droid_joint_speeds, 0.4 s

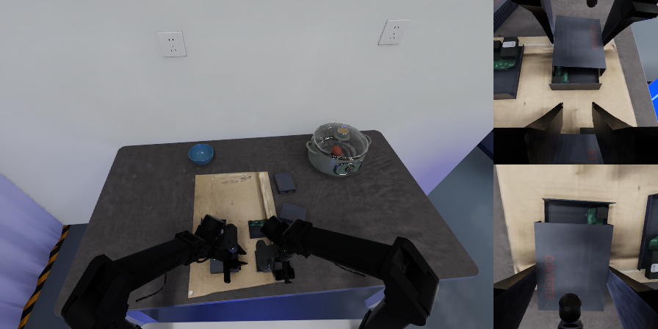R joints 44 95 60 -43 3 -49, 243 -87 31, 13 11 -99, 99 3 13, 74. L joints -32 92 49 -16 33 48, 245 29 47, 1 -69 -72, -100 -1 0, 31. Camera -43 28 837, 67 -3 -74, -6 -100 -1

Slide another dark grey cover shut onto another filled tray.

[-0.03, 0.05, 0.06, -0.03, -0.02, -0.03, 0.63, 0.00, 0.00, 0.00, 0.00, 0.00, 0.00, 0.67]
